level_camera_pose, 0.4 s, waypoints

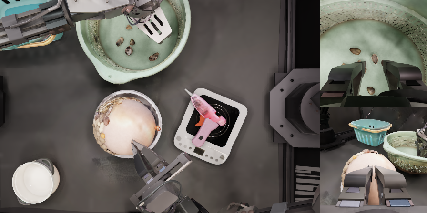R -97 534 -102, -66 22 72, 74 -1 68, 2. L -73 648 200, 11 99 9, 62 0 -78, 26. Camera 689, -8 100 -3, 100 8 0
R476633224434522572574499568002 L482662300511599509562500422026

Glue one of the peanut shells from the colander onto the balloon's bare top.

L482669300512599509562500421027
